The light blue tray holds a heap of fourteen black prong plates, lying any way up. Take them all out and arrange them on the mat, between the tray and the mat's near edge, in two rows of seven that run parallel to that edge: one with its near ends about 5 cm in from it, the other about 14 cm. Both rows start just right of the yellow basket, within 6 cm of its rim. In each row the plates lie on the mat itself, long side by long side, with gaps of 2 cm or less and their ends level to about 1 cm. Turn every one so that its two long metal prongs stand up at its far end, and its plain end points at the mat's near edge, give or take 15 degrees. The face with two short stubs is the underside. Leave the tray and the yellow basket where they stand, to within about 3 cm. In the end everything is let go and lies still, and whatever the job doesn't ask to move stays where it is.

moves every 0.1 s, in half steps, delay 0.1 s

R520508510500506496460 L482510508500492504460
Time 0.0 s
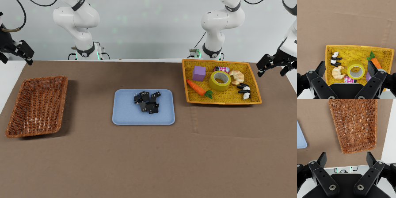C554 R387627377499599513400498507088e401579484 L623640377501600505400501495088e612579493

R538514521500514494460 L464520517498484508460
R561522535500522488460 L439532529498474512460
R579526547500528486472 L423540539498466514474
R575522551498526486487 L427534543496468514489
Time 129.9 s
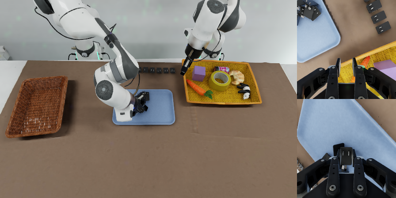C554 R497711383537587534435550442026e414598450 L549680419483599498544510589028e604581528

hold
hold
R502500500502500500473
R502500500502500500473
R502500500502500500474
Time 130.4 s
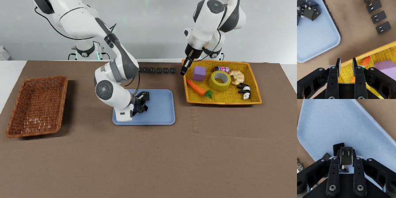C554 R497711383537587534435550442026e414598450 L549680419483599498544510589028e604581528

R502500500502500500485
R500500500502500500485
R502500500502500498485
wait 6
R498478496
R494458490
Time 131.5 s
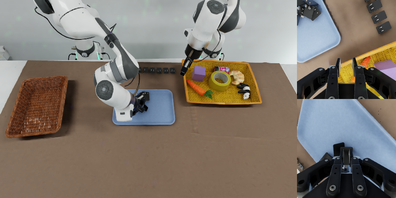C554 R497711384537587534435550442015e414598450 L549680419483599498544510589028e604581527

R490442486502506500490
R486434486504514504490
R478434496510526508490
R474440506514536512490
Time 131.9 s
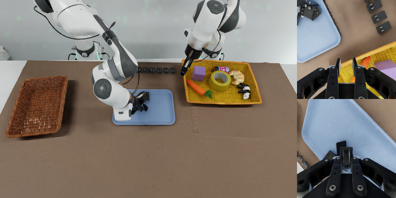C554 R496706382537586535434550444015e414597451 L549680419483599498544510589028e604581527

R468450515516544512490
R462458523518546514490
R455468533518546514490
R451476539518548516490
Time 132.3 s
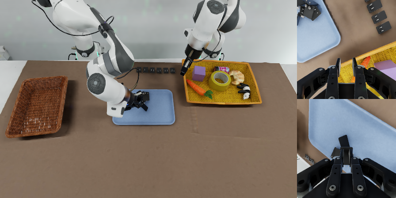C554 R492698382538586535420549466015e413594456 L549680419483599498544510589028e604581527

R449480543518548516490
R449484545518548516490
R449486547518548516490
R449486547518548516490
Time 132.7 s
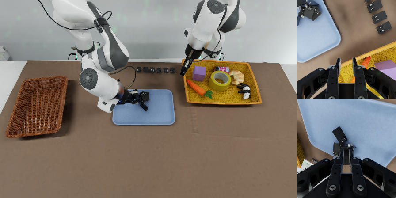C554 R487696387539585535411544491015e412590461 L549680418483598498544510589028e604581527

R449488549518548514490
R449488547518548514490
R447490547518548516490
R449492547518548516490
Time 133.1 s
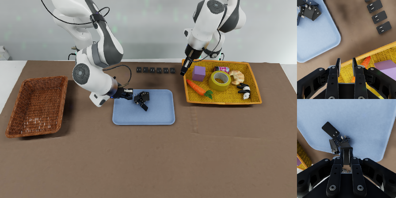C554 R480695392540585535408536517015e411586468 L549680418483598498544510589028e604581527

R451492547518548516490
R453492545516546514490
R463490537512534510490
R465490533510530508490
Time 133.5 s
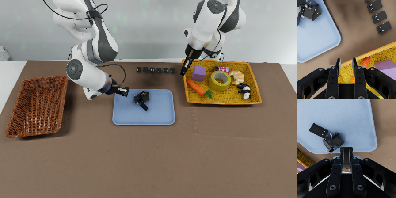C554 R474695397540585535412525541015e410583473 L549680418483598498544510589028e604581527

R469490529508528508490
R472490526508526508490
R474492526506524506490
R482490520504518504490
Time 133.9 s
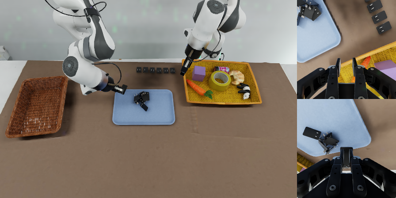C554 R471695400541585534417519553015e410582477 L549680418483598498544510589028e604581527

R482490520504516504490
R482490518504518504490
R480490520504520504490
R480490518504518504490
